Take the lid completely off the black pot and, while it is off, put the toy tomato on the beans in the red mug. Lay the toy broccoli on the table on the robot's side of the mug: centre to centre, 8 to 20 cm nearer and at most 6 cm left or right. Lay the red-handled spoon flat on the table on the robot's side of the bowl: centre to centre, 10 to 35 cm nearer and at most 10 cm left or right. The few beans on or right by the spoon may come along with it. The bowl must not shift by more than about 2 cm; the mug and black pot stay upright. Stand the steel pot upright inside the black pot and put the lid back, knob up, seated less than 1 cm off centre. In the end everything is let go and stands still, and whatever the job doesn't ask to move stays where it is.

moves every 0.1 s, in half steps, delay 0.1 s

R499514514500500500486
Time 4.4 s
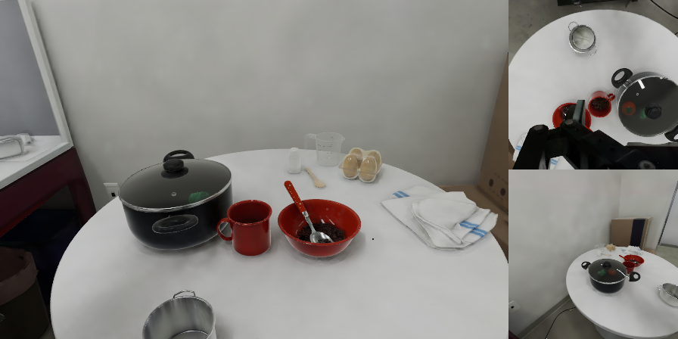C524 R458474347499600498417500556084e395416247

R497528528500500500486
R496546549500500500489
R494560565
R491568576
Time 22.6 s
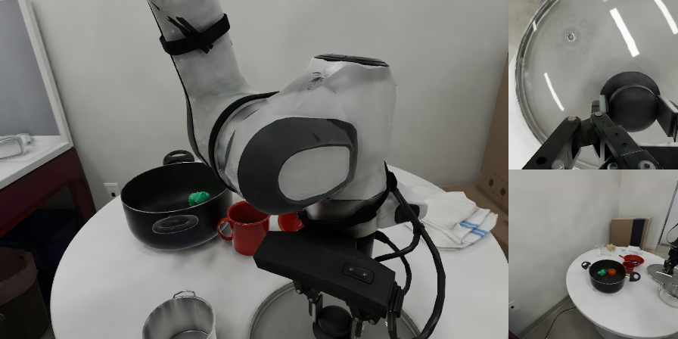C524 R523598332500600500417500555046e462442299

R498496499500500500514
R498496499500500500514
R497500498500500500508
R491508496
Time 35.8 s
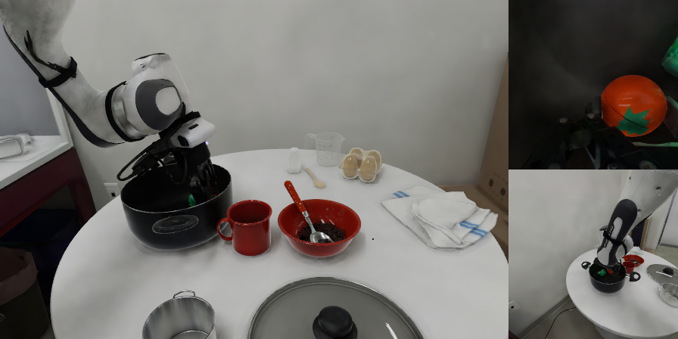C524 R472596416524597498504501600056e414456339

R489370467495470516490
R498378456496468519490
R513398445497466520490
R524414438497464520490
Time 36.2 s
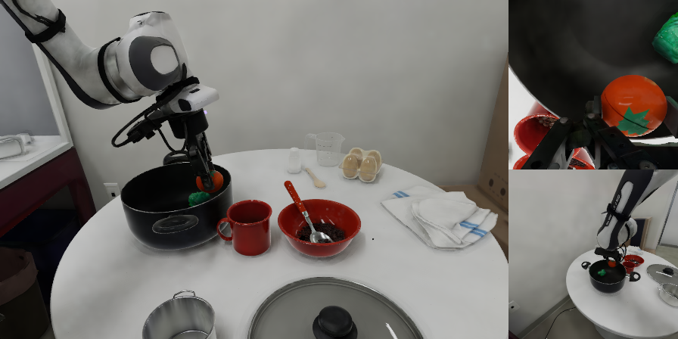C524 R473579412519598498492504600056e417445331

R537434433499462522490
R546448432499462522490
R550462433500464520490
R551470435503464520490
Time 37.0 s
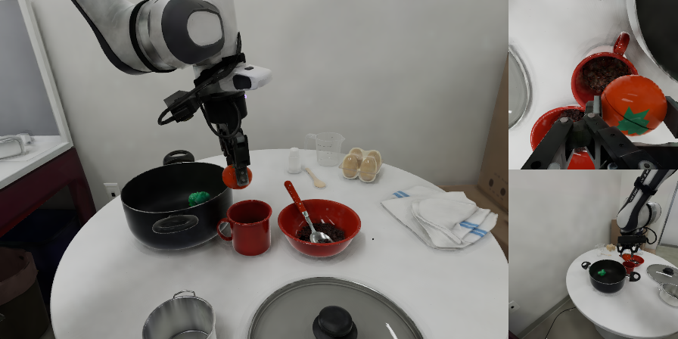C524 R490573394506600497464505593056e430436320

R510494483506484512490
R506502492507488510490
R498508499507490508490
R496512502507490508490
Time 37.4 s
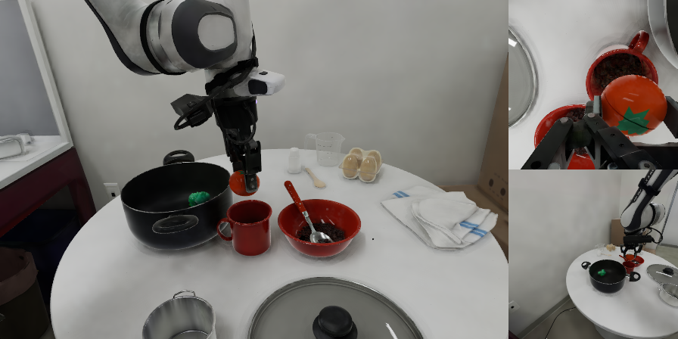C524 R492574391503600496460504591056e433437319

R496516505508492506490
R500516507508492506490
R504516508509492504490
R507516510509492504490
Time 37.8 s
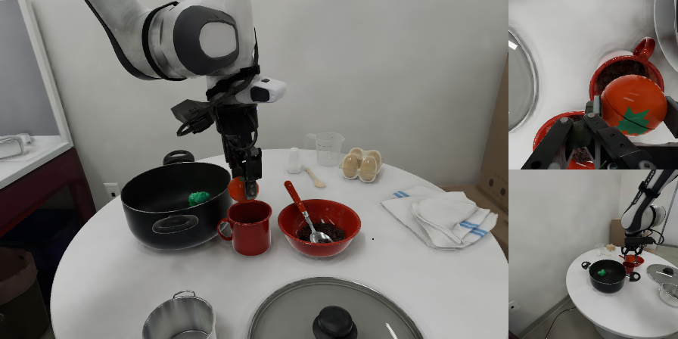C524 R492577389501600496458505591056e434438320

R508514513509492504490
R506508515510494503490
R506502519510496503490
R504498521509496502490
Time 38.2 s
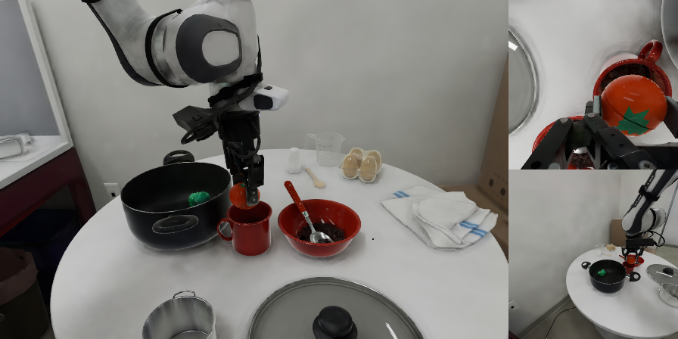C524 R492579388501600495457504590056e435438320

R504496521509496502490
R504496521509496502490
R504496521509496502490
R505496516509496502490
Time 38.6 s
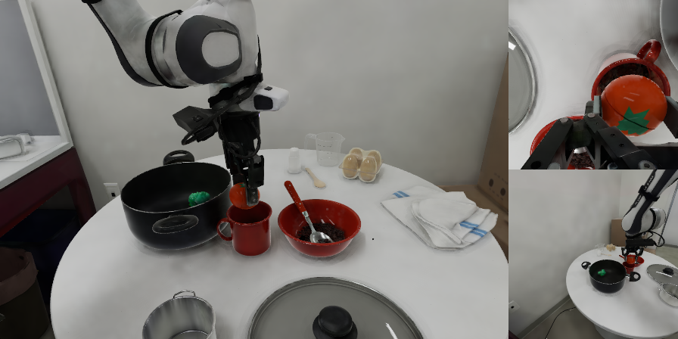C524 R492579390500600497456503590056e435439320

R506498512506498502490
R504500505
hold
hold
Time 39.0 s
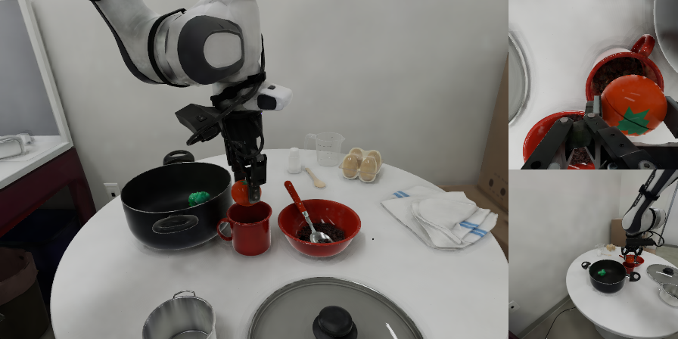C524 R493578391499600500456500590056e436439320

hold
hold
hold
hold
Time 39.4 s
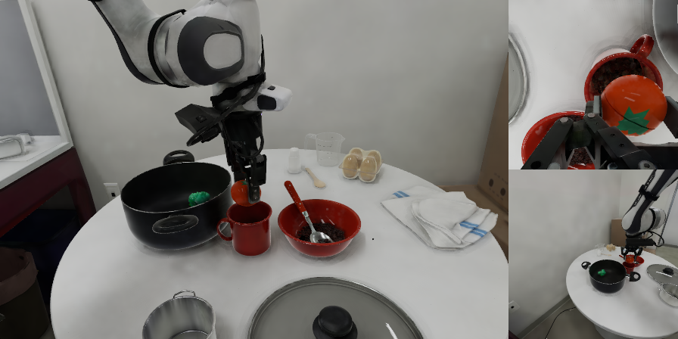C524 R492579391499600500456500590056e436439320

R501514498
R501528498
R501526498
R501530498
R502528501
R502526501
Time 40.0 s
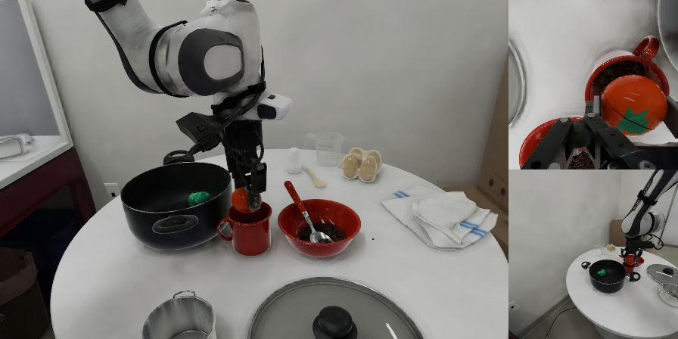C524 R492583391500600500456500590056e437441322

R502524501
R502522501
R502520501
R502520501
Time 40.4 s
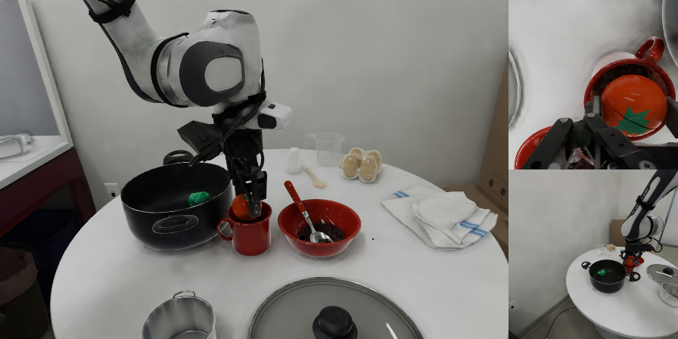C524 R492587391500600500456500590056e438443323

R502518501
R502512501
R502506501
hold
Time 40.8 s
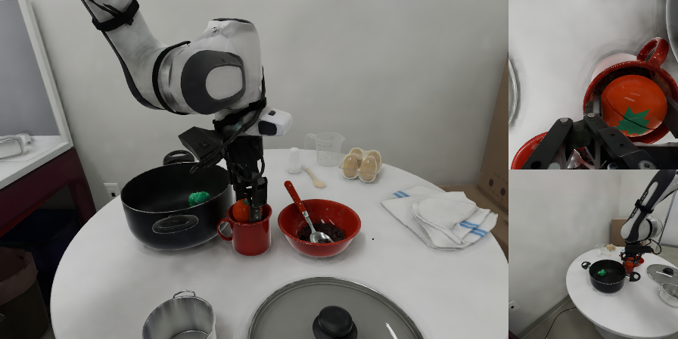C524 R492589391500600499456500590056e439445324

hold
hold
R500500500500500500514
R500500500500500500508
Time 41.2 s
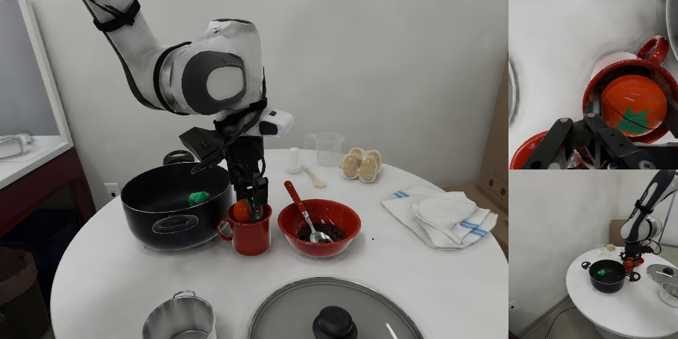C524 R493589391500600500456500590059e439445324

R500500500500500500508
hold
hold
hold
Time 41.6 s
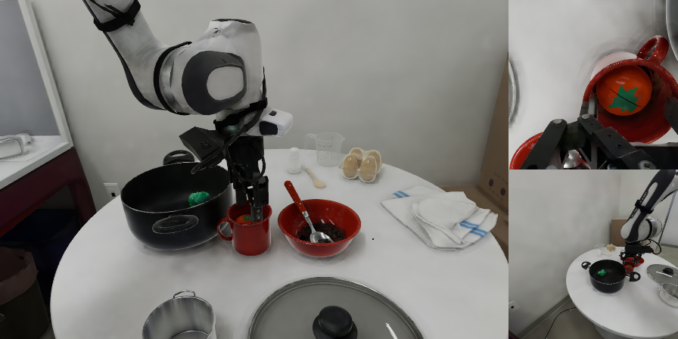C524 R493589391500600500456500590063e439445324

hold
hold
R498478499
R498456499
R488432509500494500500
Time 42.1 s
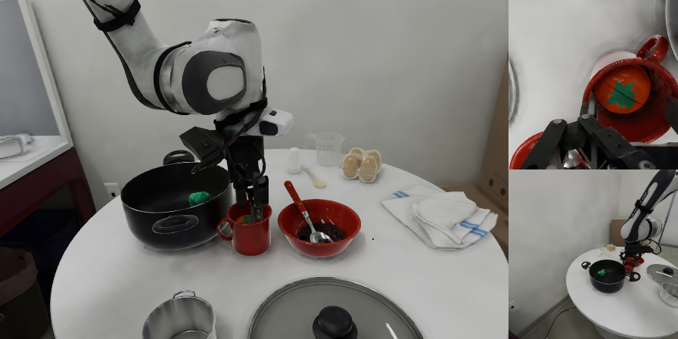C524 R493587392500600501455499590063e438443323

R477414518500490500500
R456418529500482500500
R440428540498476499500
R430452547498470499500
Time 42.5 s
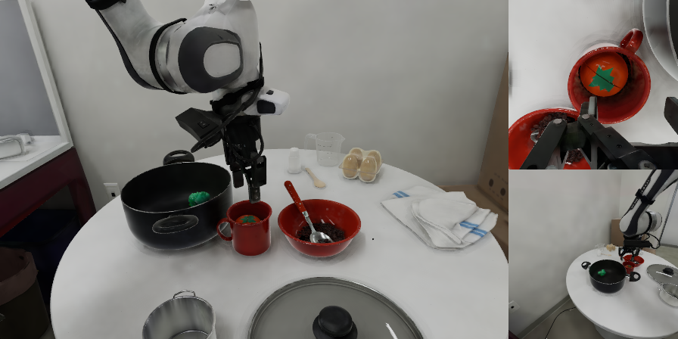C524 R489577399500600504448496586063e436440321

R426470552498468499500
R430482550498466499500
R433490553497466498500
R438496556498464496500
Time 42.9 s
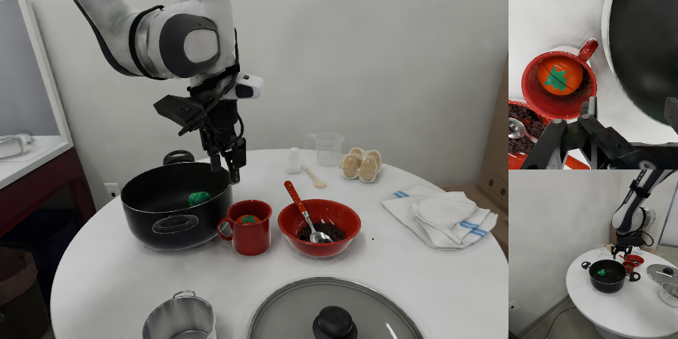C524 R479575408499600507437494577063e433439322

R441502559498466496500
R443508560498468496500
R448512556496470495500
R457512551496474495500
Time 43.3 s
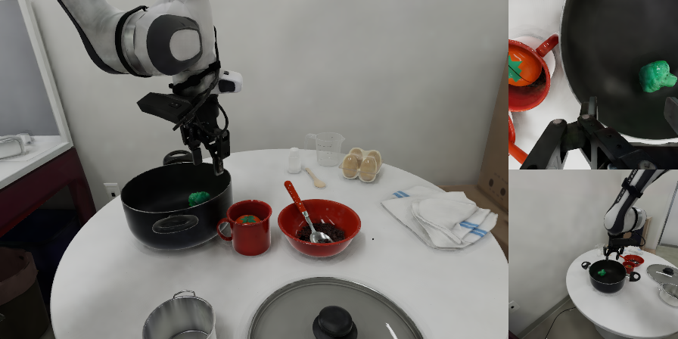C524 R468575418498600509424493565063e431441325

R465510541496478495500
R476508529496484495500
R483510522496488495500
R487512518496490495500
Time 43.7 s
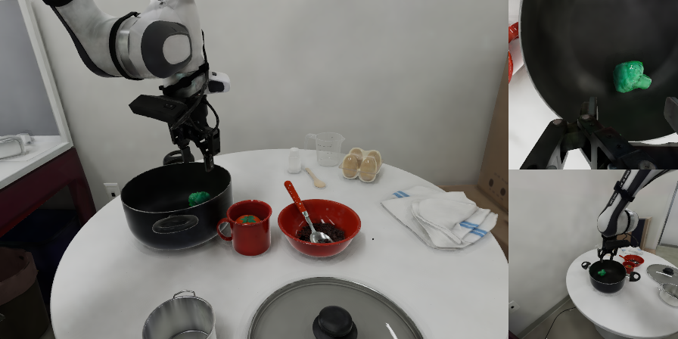C524 R463576423498599510420493559063e430444327

R489514514495492496500
R489514514494494495500
R490514513494494495500
R489512512494494495500
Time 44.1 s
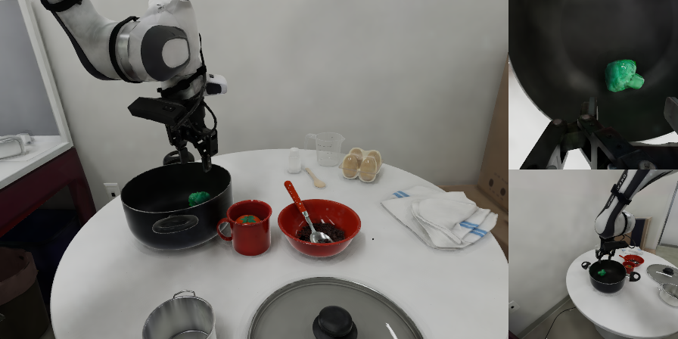C524 R462578426498599510418493557063e430445329

R487512510495494496500
R491508506495494496500
R496506502494496495500
R498504499495496494500
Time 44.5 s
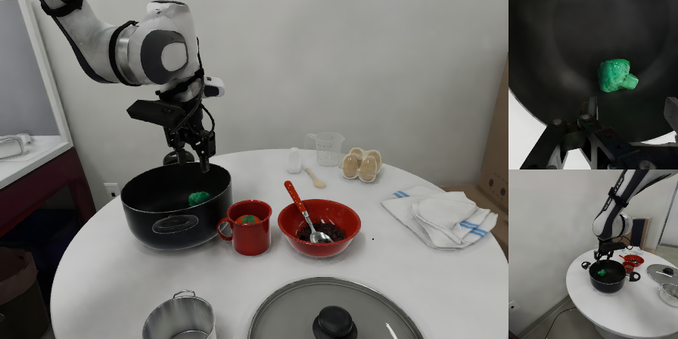C524 R460579428498599510417492556063e430447330

R500502497494498495500
R500502497494498495500
R501500496494498495500
R502500497495500496500
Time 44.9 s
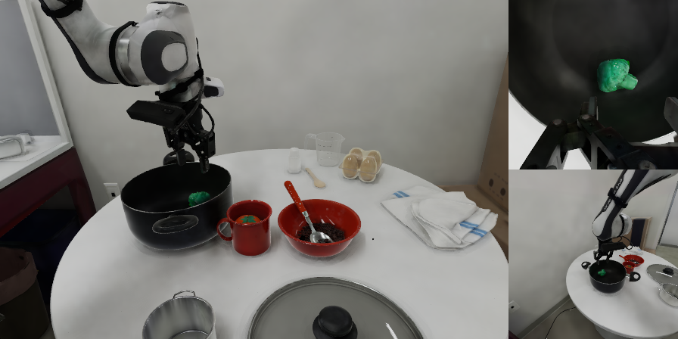C524 R460579428498600509416493554063e430447330

R502500497
R504502498
R502502497
hold
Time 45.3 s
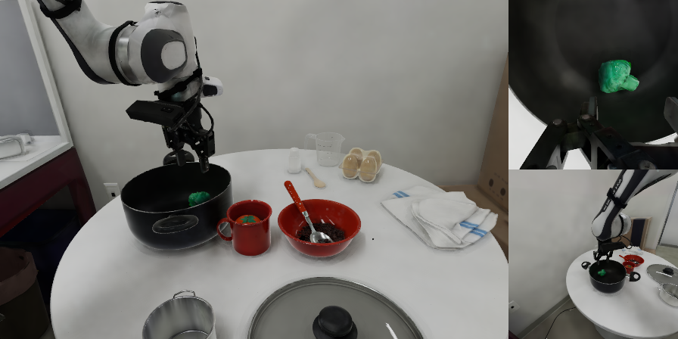C524 R460579428499600508416495555063e429447331

hold
hold
hold
R500518503501500498517
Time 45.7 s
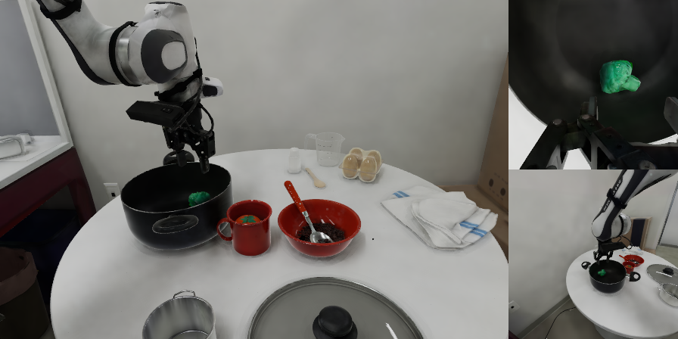C524 R460579427500600507417495555065e429448331

R501536508501500498517
R502564511501500498514
R504582518503498500505
R504584521
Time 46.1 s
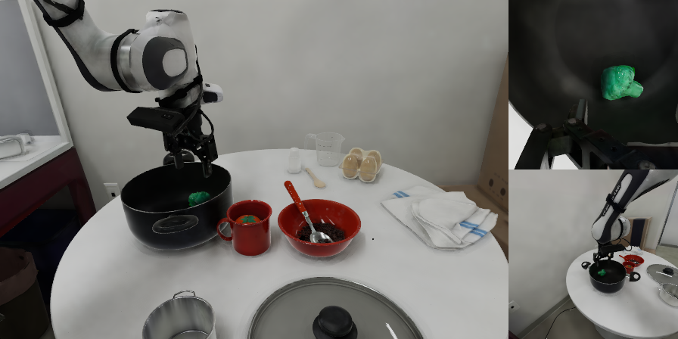C524 R460586427499600506417496555080e429451333

R506578522
R506564522
R504550521
R504540518
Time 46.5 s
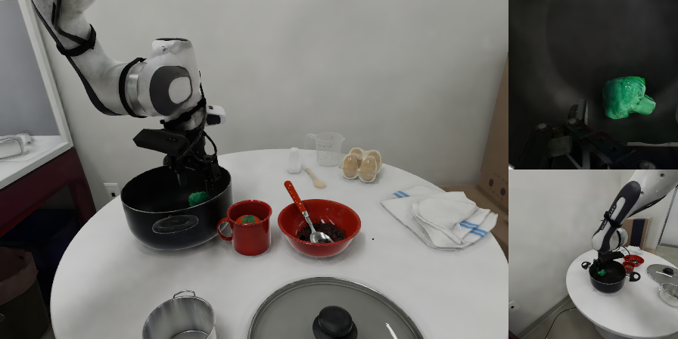C524 R460597428499600505417496555080e431459337

R504530518
R502526517
R504522515
R502522514
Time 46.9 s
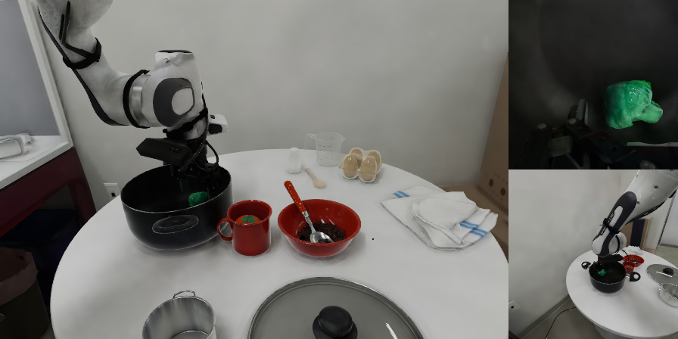C524 R460601429500600506417497555080e431462339

R502522514
R500520513
R502514511
R502508511
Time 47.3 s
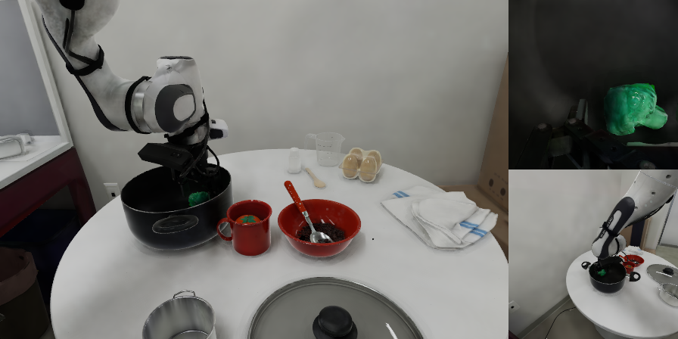C524 R460604429500600506417497555080e431464339

R502504511
R500502510
R500502510
R500502510
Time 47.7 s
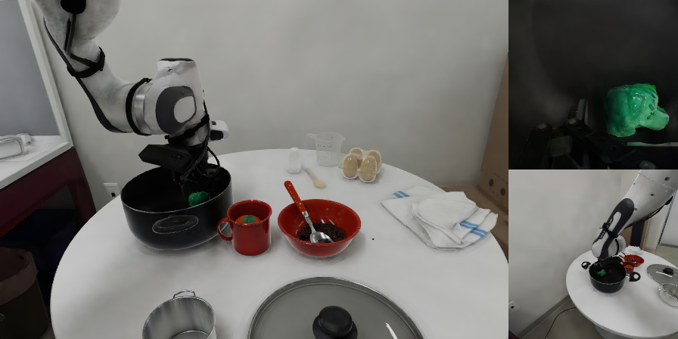C524 R461604430500600506417496555080e431465340

R500502507
R499502504
hold
hold
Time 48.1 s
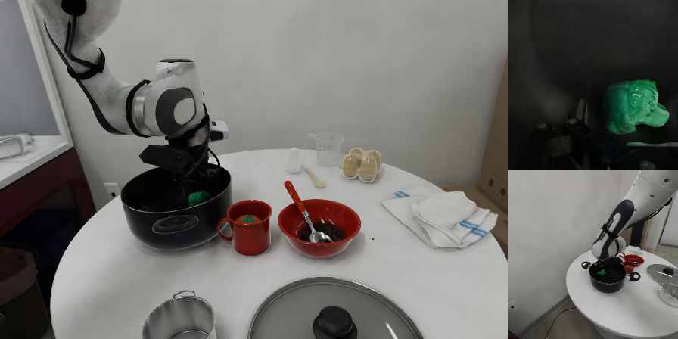C524 R461604430500600508417496555080e431465340

hold
hold
hold
hold
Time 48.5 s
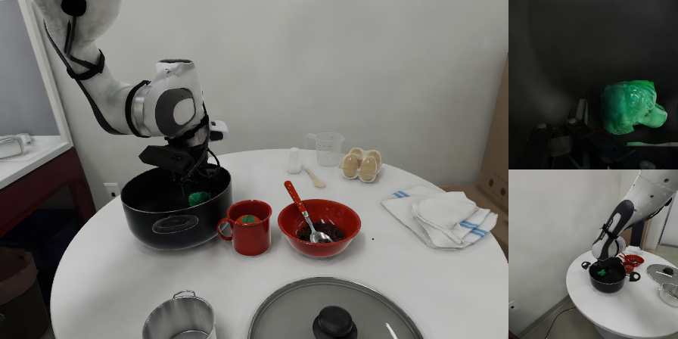C524 R461604430500600508416496554080e431466340

R501498498500502500460
R500498497500502500460
R498498499500502500460
R498498499500502500460
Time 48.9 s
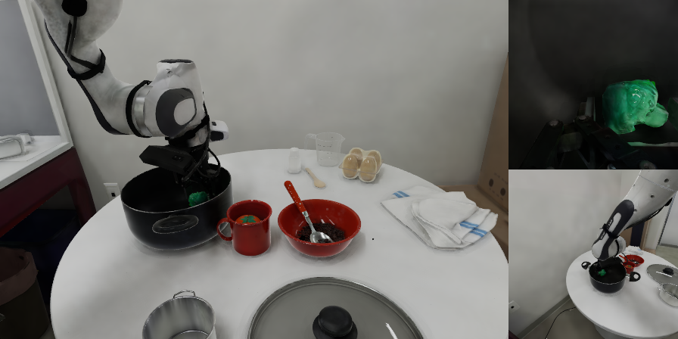C524 R461604430500600508416496555059e432466340

R498498499500502500460
R498500499500502500460
R498500499500502500460
hold
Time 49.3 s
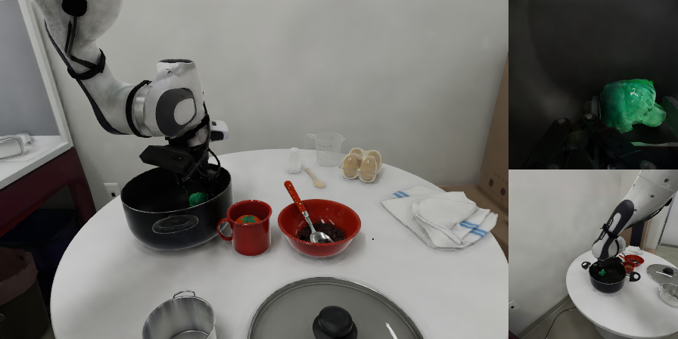C524 R461604431500600508416496555059e432466340

hold
hold
hold
hold
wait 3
